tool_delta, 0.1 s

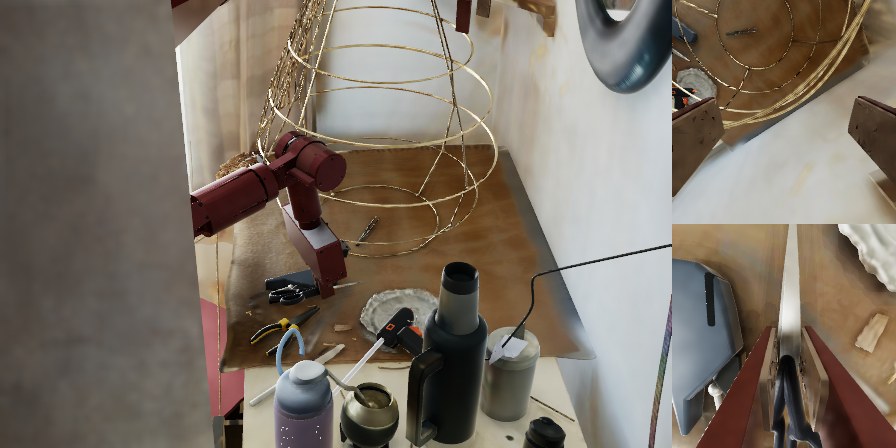R -19 1044 1328, 16 98 8, 42 1 -91, 12. L 232 680 1605, -2 100 -1, 52 2 86, 74. Camera 1084, 0 57 82, 100 0 0

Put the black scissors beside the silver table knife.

R500500500500500500488 L500500500
